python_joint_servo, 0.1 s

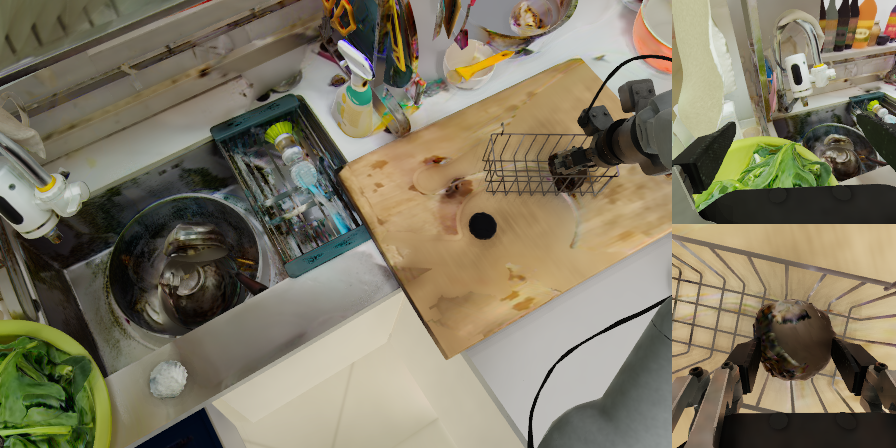R joints -92 -51 -15 89 143 -16 -25, 379 -653 63, 29 -10 -95, -32 -95 0, 60. L joints 123 -36 -107 -140 -88 34 3, 416 322 319, 92 -27 -29, -28 -96 2, 100. Camera 143 -12 971, 36 -21 -91, -51 -86 0
right.servo_j([-1.598, -0.883, -0.253, 1.550, 2.493, -0.287, -0.431])
right.gripper.move(0.060)
left.servo_j([2.142, -0.634, -1.869, -2.440, -1.530, 0.586, 0.046])
left.gripper.move(0.100)

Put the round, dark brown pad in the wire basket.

right.servo_j([-1.609, -0.871, -0.244, 1.548, 2.503, -0.273, -0.416])
right.gripper.move(0.073)
